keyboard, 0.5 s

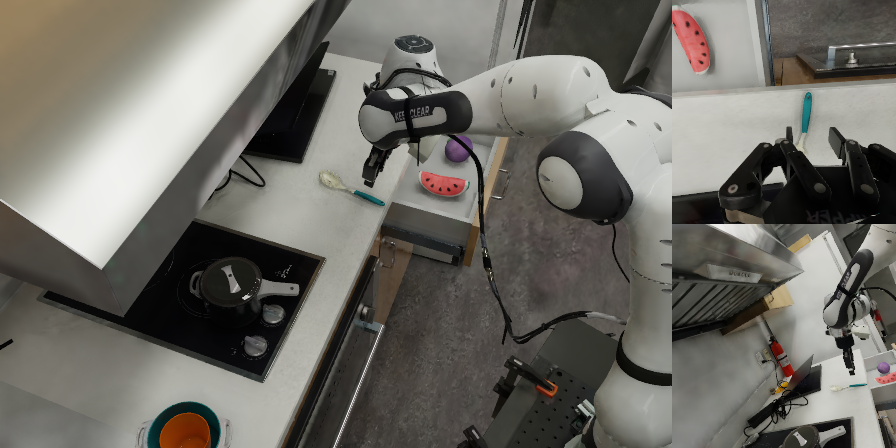R 82 973 982, -15 99 6, -42 -1 -91, 50. Camera 1243, 0 76 65, 100 0 0

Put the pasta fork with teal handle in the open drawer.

> f3 x2
